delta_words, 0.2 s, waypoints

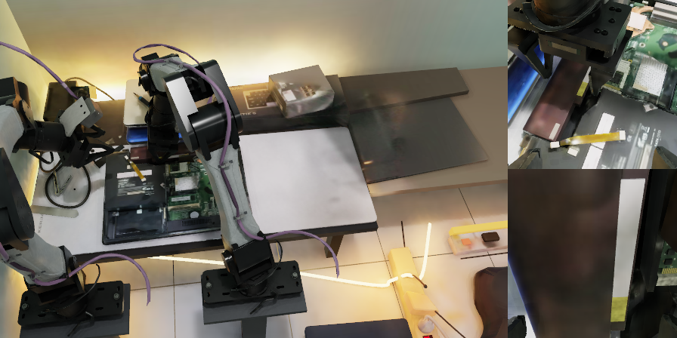R -222 903 713, -24 97 -8, 15 -5 -99, 61. L -312 774 630, 69 60 39, 50 -1 -87, 50. Camera 952, 0 81 59, 100 0 0

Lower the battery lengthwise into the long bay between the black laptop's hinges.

R right 42 up 68 near 3 tipaway 2 cw 1 tipleft 1 close 1 L right 0 open 1
